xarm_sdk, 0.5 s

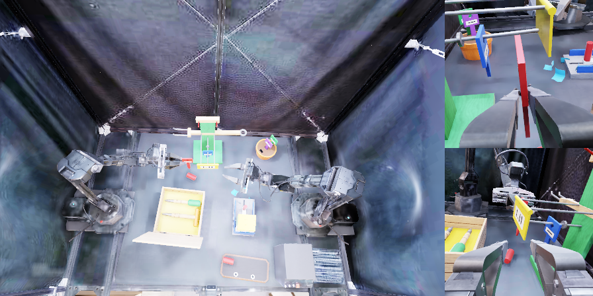R 150 -48 177, 22 97 -10, 97 -20 16, 29. L 197 141 160, 2 -100 -8, -100 -2 0, 4. Camera -228 18 1229, 42 -4 -91, 1 -100 5
right.set_servo_cartesian([150.0, -48.0, 176.5, 122.3, -79.2, 135.4])
right.set_gripper_position(405)
left.set_servo_cartesian([196.6, 141.0, 160.5, 178.7, -85.2, -87.4])
left.set_gripper_position(60)

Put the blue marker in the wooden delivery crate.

right.set_servo_cartesian([238.5, -20.1, 155.7, 172.7, -84.4, 93.9])
right.set_gripper_position(419)
left.set_servo_cartesian([198.1, 142.0, 160.4, 177.6, -85.2, -86.1])
left.set_gripper_position(0)
